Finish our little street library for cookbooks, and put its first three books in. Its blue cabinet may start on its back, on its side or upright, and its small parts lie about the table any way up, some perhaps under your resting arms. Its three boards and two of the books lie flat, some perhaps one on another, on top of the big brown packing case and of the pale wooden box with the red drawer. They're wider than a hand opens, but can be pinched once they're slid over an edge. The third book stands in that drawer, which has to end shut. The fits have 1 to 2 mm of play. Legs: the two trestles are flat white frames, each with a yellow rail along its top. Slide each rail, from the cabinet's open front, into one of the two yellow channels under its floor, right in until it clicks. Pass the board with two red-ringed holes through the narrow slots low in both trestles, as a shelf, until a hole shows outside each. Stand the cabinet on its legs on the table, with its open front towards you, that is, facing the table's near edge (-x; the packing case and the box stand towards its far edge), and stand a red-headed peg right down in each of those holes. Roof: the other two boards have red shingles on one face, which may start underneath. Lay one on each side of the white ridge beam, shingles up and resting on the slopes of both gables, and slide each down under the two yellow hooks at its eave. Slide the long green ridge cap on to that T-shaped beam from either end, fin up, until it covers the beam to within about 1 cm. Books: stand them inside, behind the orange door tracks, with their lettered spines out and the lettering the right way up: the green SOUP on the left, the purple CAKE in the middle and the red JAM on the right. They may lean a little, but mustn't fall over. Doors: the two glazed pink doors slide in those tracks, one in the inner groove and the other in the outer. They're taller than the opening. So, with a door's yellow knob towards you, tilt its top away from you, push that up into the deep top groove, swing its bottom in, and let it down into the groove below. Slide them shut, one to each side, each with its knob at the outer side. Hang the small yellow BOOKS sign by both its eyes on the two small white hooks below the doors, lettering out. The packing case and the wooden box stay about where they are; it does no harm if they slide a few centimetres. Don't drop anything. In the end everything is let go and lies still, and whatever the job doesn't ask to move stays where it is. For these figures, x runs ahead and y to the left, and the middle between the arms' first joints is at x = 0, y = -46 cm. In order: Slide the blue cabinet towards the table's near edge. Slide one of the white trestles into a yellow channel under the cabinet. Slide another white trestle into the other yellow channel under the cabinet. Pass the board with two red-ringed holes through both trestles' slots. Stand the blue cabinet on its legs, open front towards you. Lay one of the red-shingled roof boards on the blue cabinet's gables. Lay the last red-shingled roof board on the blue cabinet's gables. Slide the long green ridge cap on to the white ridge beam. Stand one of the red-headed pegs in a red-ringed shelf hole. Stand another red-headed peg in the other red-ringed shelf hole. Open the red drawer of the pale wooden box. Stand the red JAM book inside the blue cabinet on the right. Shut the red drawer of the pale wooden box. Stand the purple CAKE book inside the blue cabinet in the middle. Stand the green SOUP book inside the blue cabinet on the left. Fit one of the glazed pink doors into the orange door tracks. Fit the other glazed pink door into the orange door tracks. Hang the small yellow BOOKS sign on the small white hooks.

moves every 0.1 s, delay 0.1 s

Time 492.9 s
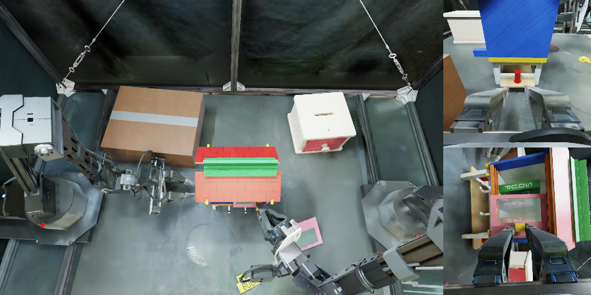C564 R525667291443520580501403524013 L483689307595530500499501600022

R500495502504500500490
R500494503505501500490
R499493502504501500490
R499495502503500500490
R499498501
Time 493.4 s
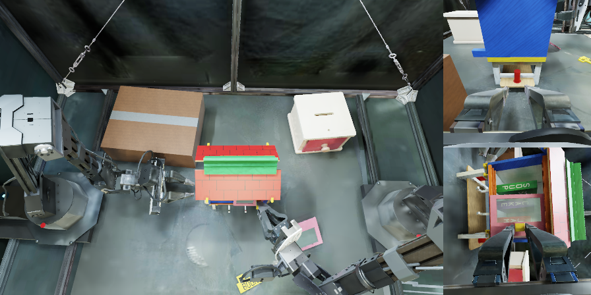C564 R525665292443517580501402521013 L483689307595530500499501600022

R500499501
R500499502
hold
R500499502
R500499502
R500499502
R500499502
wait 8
R500499503
R500497504500499500490
R500498505502499500490
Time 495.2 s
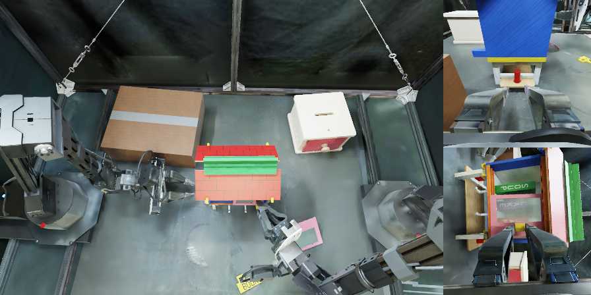C564 R525665292443516580501402520013 L483689307595530500499501600022

R500499504503499500490
R501500501504499500490
R501502500505499500490
R501503499506499500490
R500503498506499500490
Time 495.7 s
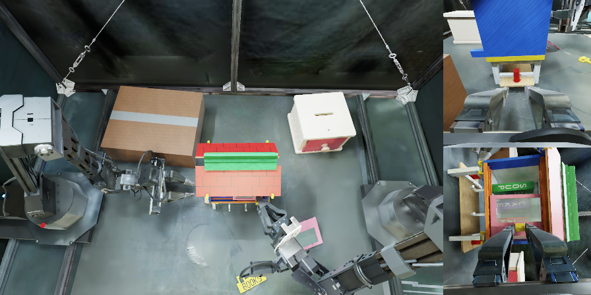C564 R525664294443512581501401515013 L483689307595530500499501600022

R500503499506499500490
R500503499505499501490
R501503500505499501490
R501502500506499501490
R500504498504499500490
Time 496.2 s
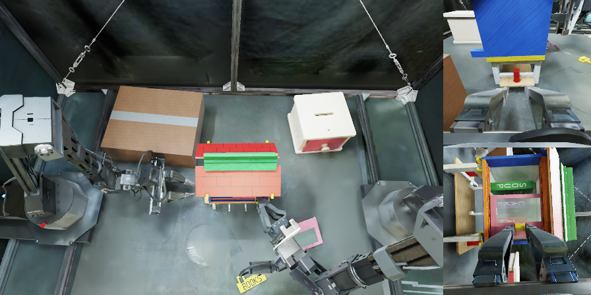C564 R525664295443506582501400508013 L483689307595530500499501600022

R500506498
R501508498
R501509497
R501508497
R501507498
